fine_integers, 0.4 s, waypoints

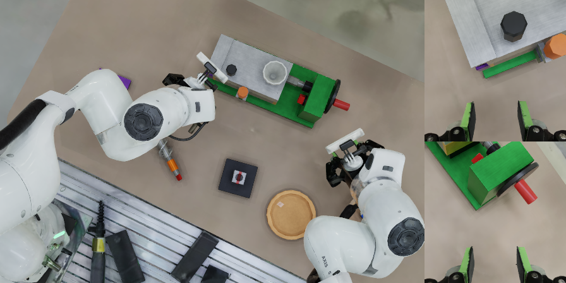R 515 -211 153, 46 32 -83, 80 -54 24, 48. L 492 151 123, 44 -10 -89, -29 -96 -4, 49. Camera 275 16 1325, 10 5 -99, 44 -90 0
51495,-21108,15291,-25666,-14761,-9011,4821,49235,15107,12301,29927,-4626,7219,4927

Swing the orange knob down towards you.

57139,-20791,15578,-21839,-19125,-8474,4785,52554,5818,15511,30755,865,6826,5004
